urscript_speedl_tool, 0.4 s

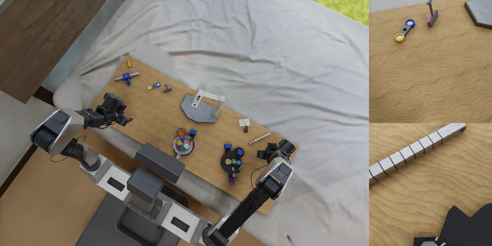R 448 1195 109, 3 97 25, 99 0 -12, 18. L -286 1032 285, 30 91 30, 73 -1 -69, 71. Camera 1229, 0 97 23, 100 0 0

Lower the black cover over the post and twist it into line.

speedl(in_tool([0.011, 0.000, -0.050, 0.00, 0.00, 0.00]), a=5) # right
rq_move(255) # right
speedl(in_tool([0.000, 0.000, 0.000, 0.00, 0.00, 0.00]), a=5) # left
rq_move(64) # left
